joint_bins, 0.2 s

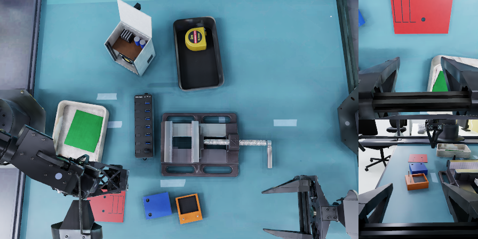R joints 65 24 57 66 -84 -9, -200 -169 109, 1 100 -3, 100 -1 1, 70. L joints -27 -2 37 0 54 65, -130 206 77, 1 1 -100, 4 100 1, 57. Camera -152 4 806, 22 3 -98, 0 -100 -3

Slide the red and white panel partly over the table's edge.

128 128 128 128 128 128 255 128 129 129 128 126 128 211
